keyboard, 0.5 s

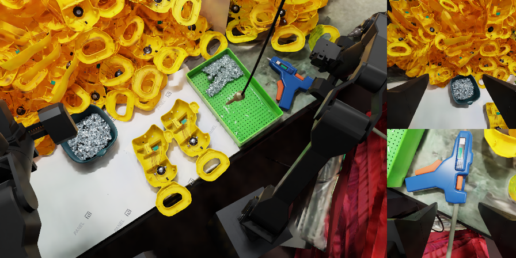R 332 795 413, -28 95 12, 52 4 85, 66. L -310 556 201, -33 64 70, 90 0 43, 86. Camera 852, 0 95 32, 100 0 0

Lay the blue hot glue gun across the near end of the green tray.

R> a10 f34 w4
